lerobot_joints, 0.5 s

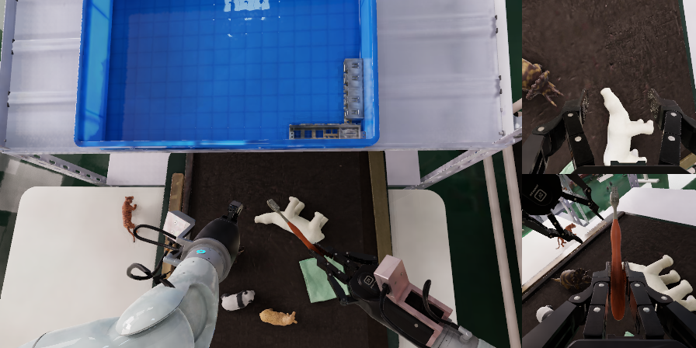R joints 43 -57 -33 49 -43 -54 -4, 454 -35 205, 49 81 -33, 72 -59 -36, 13. L joints -95 70 90 -81 -52 -74 -52, 511 147 162, 35 4 -93, 90 -29 33, 61. Camera 446 8 895, 23 11 -97, 7 -99 -10
{"right_j1.pos": 42.9, "right_j2.pos": -57.2, "right_j3.pos": -33.2, "right_j4.pos": 49.1, "right_j5.pos": -43.5, "right_j6.pos": -54.0, "right_j7.pos": -4.5, "right_grip.pos": 13, "left_j1.pos": -95.4, "left_j2.pos": 70.3, "left_j3.pos": 89.8, "left_j4.pos": -81.2, "left_j5.pos": -51.7, "left_j6.pos": -74.3, "left_j7.pos": -52.2, "left_grip.pos": 63}

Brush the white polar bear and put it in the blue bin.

{"right_j1.pos": 36.7, "right_j2.pos": -52.7, "right_j3.pos": -30.9, "right_j4.pos": 51.5, "right_j5.pos": -33.8, "right_j6.pos": -59.3, "right_j7.pos": 9.6, "right_grip.pos": 0, "left_j1.pos": -94.4, "left_j2.pos": 71.9, "left_j3.pos": 90.3, "left_j4.pos": -82.3, "left_j5.pos": -51.3, "left_j6.pos": -71.6, "left_j7.pos": -49.3, "left_grip.pos": 63}
